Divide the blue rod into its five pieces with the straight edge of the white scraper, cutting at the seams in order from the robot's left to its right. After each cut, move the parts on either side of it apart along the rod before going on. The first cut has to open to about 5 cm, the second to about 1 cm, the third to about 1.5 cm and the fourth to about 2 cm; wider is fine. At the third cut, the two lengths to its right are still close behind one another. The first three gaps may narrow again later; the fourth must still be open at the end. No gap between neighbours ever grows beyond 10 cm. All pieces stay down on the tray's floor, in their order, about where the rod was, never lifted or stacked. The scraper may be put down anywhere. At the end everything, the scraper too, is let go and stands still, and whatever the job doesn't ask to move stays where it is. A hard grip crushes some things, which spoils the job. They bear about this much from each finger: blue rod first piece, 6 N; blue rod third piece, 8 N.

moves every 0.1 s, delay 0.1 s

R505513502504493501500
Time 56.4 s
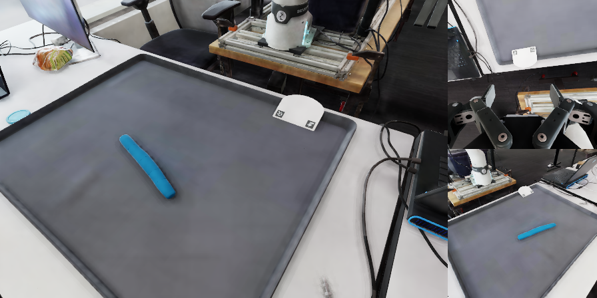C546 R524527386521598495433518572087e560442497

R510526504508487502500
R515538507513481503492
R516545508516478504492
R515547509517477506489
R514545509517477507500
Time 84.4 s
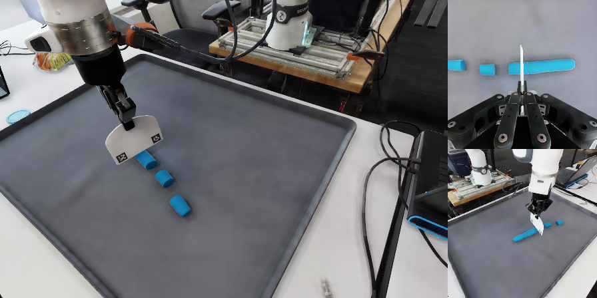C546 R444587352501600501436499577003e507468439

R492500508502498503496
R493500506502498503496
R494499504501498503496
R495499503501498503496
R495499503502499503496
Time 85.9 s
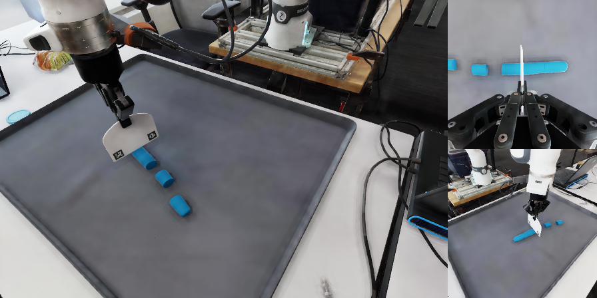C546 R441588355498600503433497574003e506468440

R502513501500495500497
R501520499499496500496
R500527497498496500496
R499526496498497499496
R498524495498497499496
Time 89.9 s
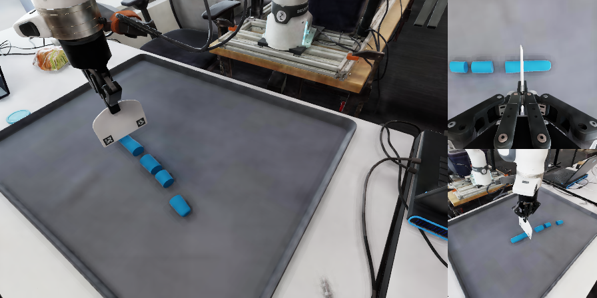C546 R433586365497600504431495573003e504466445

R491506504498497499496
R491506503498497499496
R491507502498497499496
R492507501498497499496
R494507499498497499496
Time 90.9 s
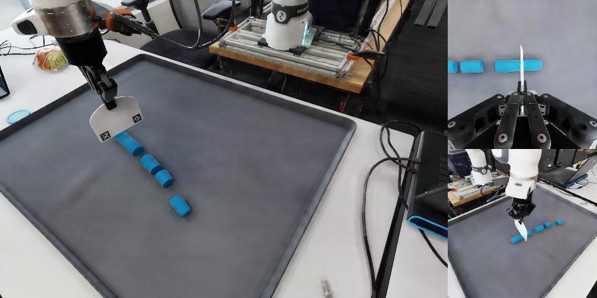C546 R429586369497600505431495572003e503466446

R498506495498498499496
R499504496
R499502497
R499500497
R499499497
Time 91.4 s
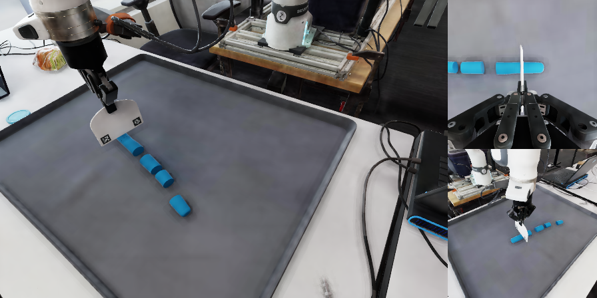C546 R429588369498600503430497571003e502467445

R499498497
R499499498
hold
hold
hold
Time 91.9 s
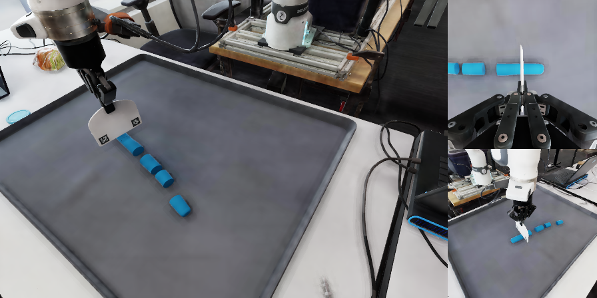C546 R429587368498600502430497571003e502467445

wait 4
R502504502
R502508503
R502518503
R502525502
R501525501
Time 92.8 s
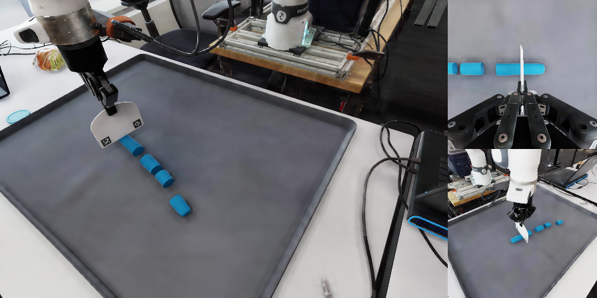C546 R429590368498600503430497571003e502468445

R500522499
R498516501497501499496
R496511502495501498496
R492507506489500492497
R489505509484500487497
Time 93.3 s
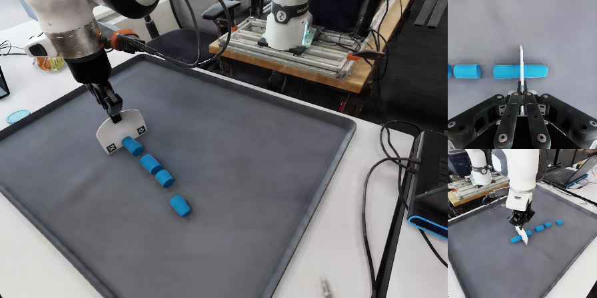C546 R429596369501600502430499572003e499471445

R486506512480500483497
R484507513478500481497
R484508513478500481497
R484510512478500480497
R485512511478499480497
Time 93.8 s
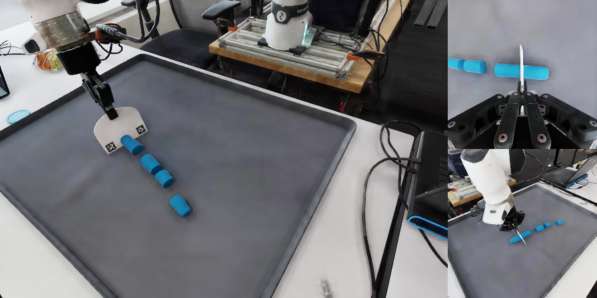C546 R425597374522595478434531569003e490474454

R484514510478499480497
R487511507485500487497
R490507504492500494497
R494498500503500505496
R497490497511500513496
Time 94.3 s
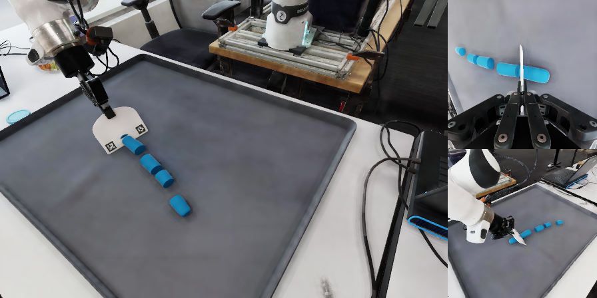C546 R422599377540583460443556560003e481483463

R501486495517500519496
R505483496522501522497
R513484496524502523497
R518485496524502524497
R524488492523502524497
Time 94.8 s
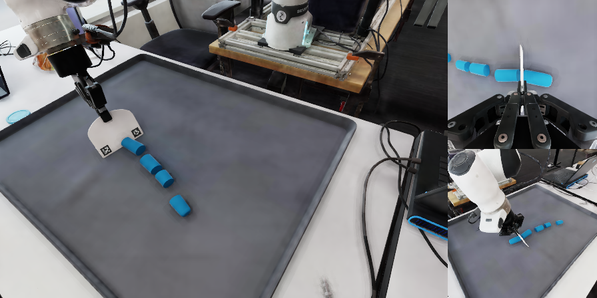C546 R423597371524594477433533566003e488478454

R526490491521502522497
R521492495515503517497
R515492499511503514497
R508492504509503512497
R504487507510503513497
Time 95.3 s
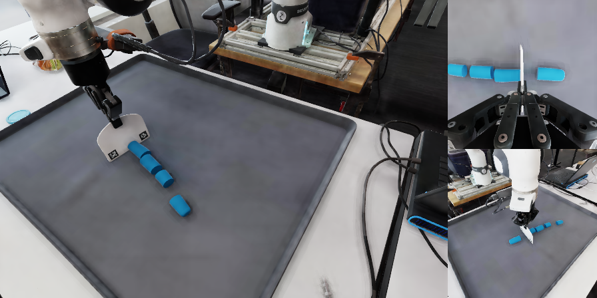C546 R432595363504600498429504570003e499472443

R504481505512502515497
R507476503516502518497
R510472502518502520497
R508477502514502516497
R504483503508502511497
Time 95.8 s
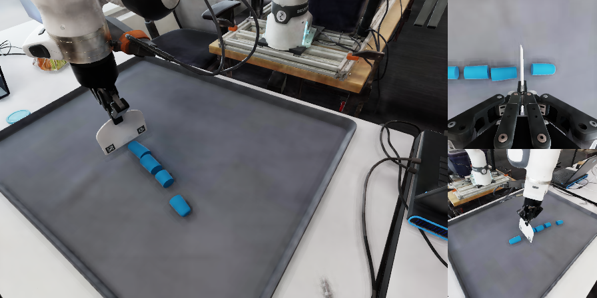C546 R434590362488598514430481569003e506470438

R498490507504502506497
R493494511502502504497
R492495512502502504497
R495495509502502503497
R499495506
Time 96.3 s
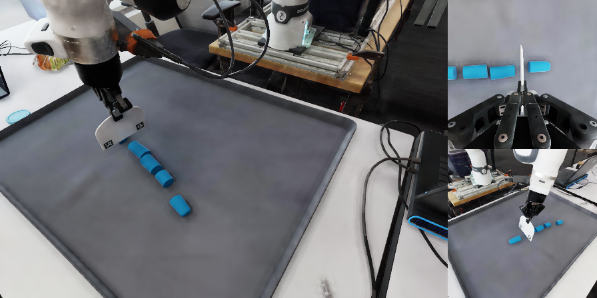C546 R434588362482597519432474568003e509469436

R502496504
R503497502
R504499501
R504501501
R503501501
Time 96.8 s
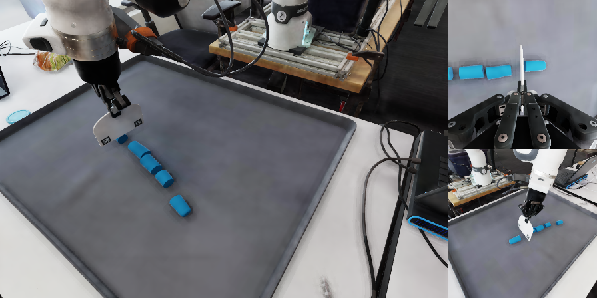C546 R434587363481596520433472569003e509468436

hold
hold
hold
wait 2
R509502501505500506497
R518503502510501511497
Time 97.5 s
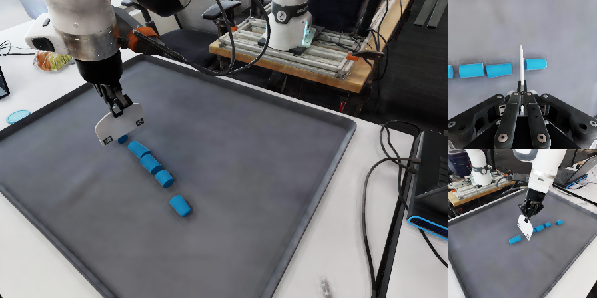C546 R434587364481596521433472569003e510468436

R532505507515501515497
R541505511517502516497
R535503512514502514497
R533504517513502513497
R531505521513502513497
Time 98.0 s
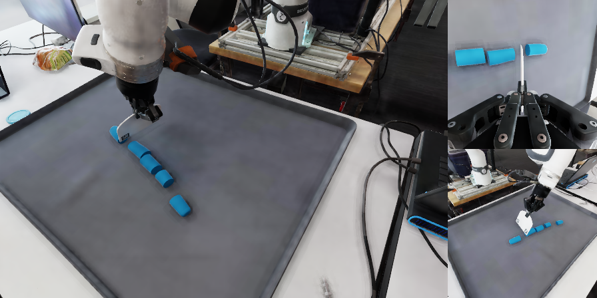C546 R447590366467587537440450563003e517468432

R528505522512502513497
R529511519514502514497
R527514515514502514497
R522516510513501513497
R515520504512501512497
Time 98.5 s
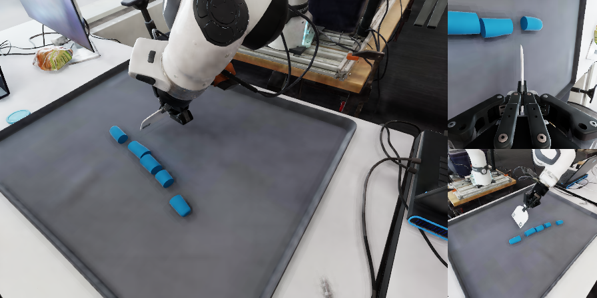C546 R459593374455574551450432554003e524468427

R508521501510501511497
R502520498509502509497
R499518494508502508497
R497514492507501507497
R496513491506500506497
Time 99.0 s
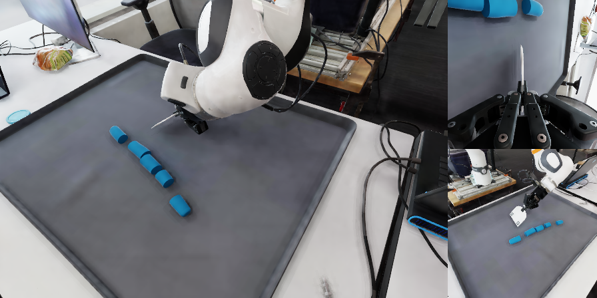C546 R464598377449562559458422547003e527474421

R497512490505500506497
R498512491505500505497
R498513491505500505497
R497511491504500505497
R497509491503500504497
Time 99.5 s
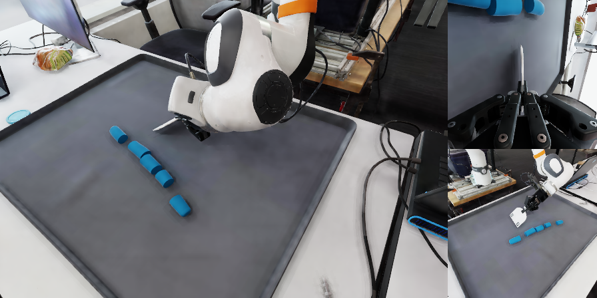C546 R465602377447557562462418543003e528479417

R496506492502500503497
R496504492502500503497
R496503493
R496503493
R498504494
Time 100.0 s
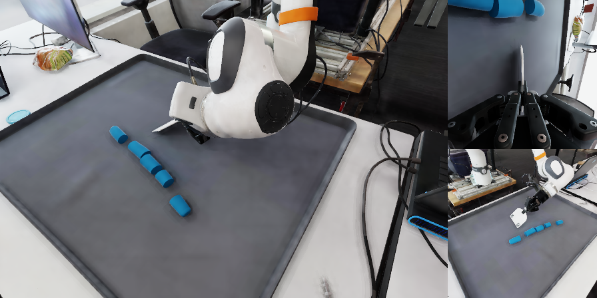C546 R464602376446555563464417542003e529482415

R499504496
R500503498
hold
hold
R501498501
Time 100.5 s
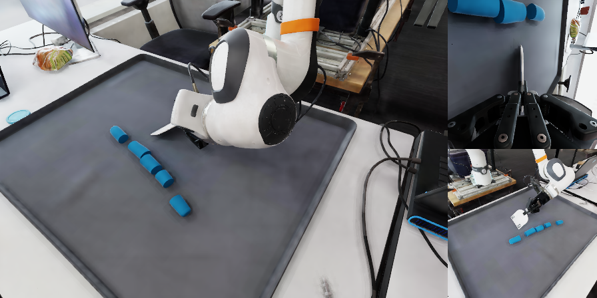C546 R464604374444553564465415540003e530484413

R501499502
R502499502
R502499502
R502499502
R502499502
R502499502
R502499502
R502499502
R501499502
R501499502
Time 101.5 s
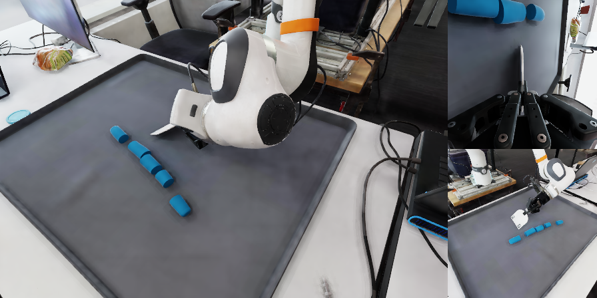C546 R464604374445553564465415541003e529484413

R501499502
hold
hold
hold
hold
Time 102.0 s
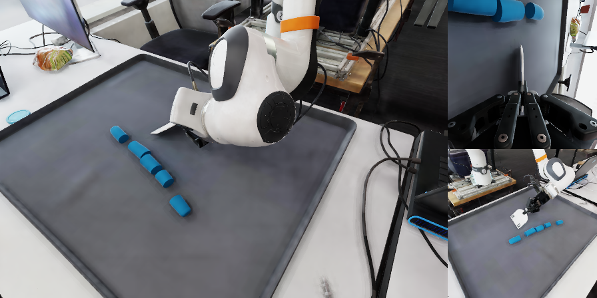C546 R464603375445553564465415540003e530484414

hold
hold
R500501499499500499540
R500501499499500499540
R500501499499500499540
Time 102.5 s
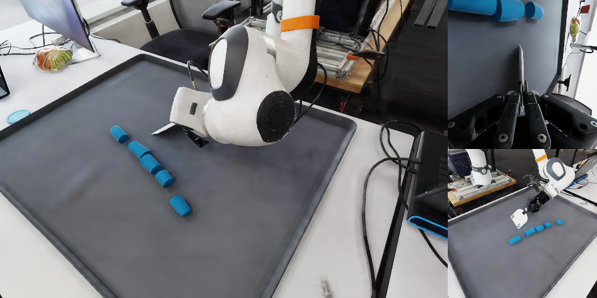C546 R464603375445554564465416540009e529484414

R500501499499500500540
R500502499499500500534
R500502499500500500524
R500501499500500500515
R500501499500500500506
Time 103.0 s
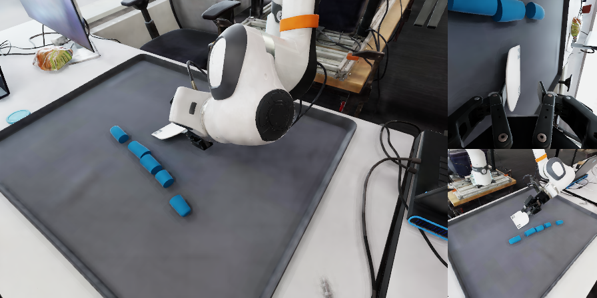C546 R464603375445554564464416541054e529483414

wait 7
R505496494
R510491488
R515477482500500500517
R518464478501500501517
R517446480501500501527
